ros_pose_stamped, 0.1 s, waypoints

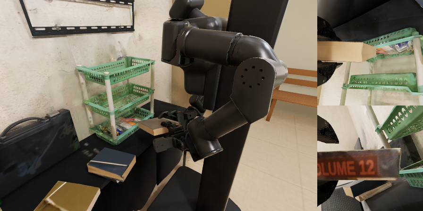R 148 84 162, 34 94 5, -32 17 -93, 63. L 76 159 196, 81 -49 -34, 30 -16 94, 39. Camera -294 745 680, 51 -73 -45, -82 -57 0
right_pose: {position: {x: 0.1484, y: 0.0838, z: 0.1616}, orientation: {x: -0.645, y: 0.242, z: 0.008, w: 0.724}}
right_gripper: {position: 0.0625}
left_pose: {position: {x: 0.0764, y: 0.1594, z: 0.1958}, orientation: {x: 0.710, y: 0.407, z: 0.280, w: 0.503}}
left_gripper: {position: 0.0393}

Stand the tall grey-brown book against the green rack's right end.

right_pose: {position: {x: 0.1495, y: 0.0846, z: 0.1606}, orientation: {x: -0.647, y: 0.239, z: 0.001, w: 0.724}}
right_gripper: {position: 0.0000}
left_pose: {position: {x: 0.0765, y: 0.1594, z: 0.1962}, orientation: {x: 0.711, y: 0.405, z: 0.278, w: 0.504}}
left_gripper: {position: 0.0000}
